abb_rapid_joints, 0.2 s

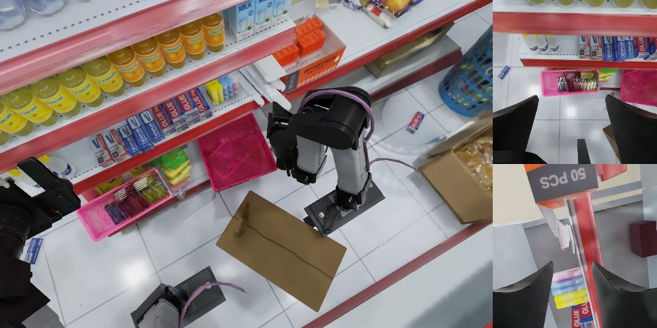R joints 29 117 13 85 62 116, 340 -233 475, 82 -55 -16, -5 22 -98, 50. L joints 17 58 76 -51 14 10, 276 319 733, 84 1 -54, 1 -100 -1, 87. Camera 14 59 1154, 30 -17 -94, -50 -87 0
T_ROB_R: MoveAbsJ [29.3,117.2,12.5,84.9,61.6,116.4], vmax, fine, tool0;
T_ROB_R: g_MoveTo 49.8;
T_ROB_L: MoveAbsJ [17.4,58.2,75.8,-51.1,14.1,9.8], vmax, fine, tool0;
T_ROB_L: g_MoveTo 87.0;

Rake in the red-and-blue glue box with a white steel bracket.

T_ROB_R: MoveAbsJ [26.4,116.5,12.3,85.2,61.7,116.0], vmax, fine, tool0;
